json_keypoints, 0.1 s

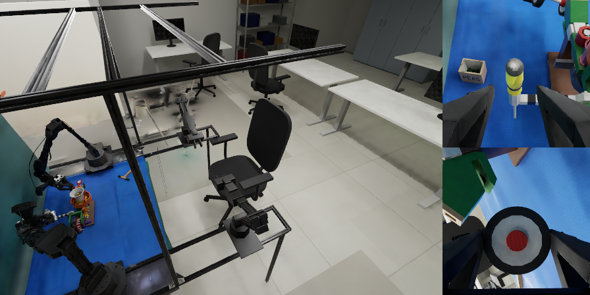R 151 -214 90, -72 49 -49, 30 -43 -85, 50. L 209 76 216, -3 -87 -49, -100 3 1, 34. Camera -346 1033 1182, -32 -70 -63, -91 42 0
{"right": {"points": [236.9, -272.6, 149.0, 140.5, -198.5, 119.7, 161.3, -228.5, 59.7]}, "left": {"points": [213.0, 180.2, 275.4, 182.2, 76.7, 216.5, 236.2, 74.9, 216.1]}}

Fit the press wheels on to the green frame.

{"right": {"points": [231.3, -266.6, 133.8, 133.4, -202.8, 103.0, 138.3, -214.1, 77.2]}, "left": {"points": [212.8, 180.2, 275.1, 181.6, 76.6, 216.3, 236.6, 74.9, 215.9]}}
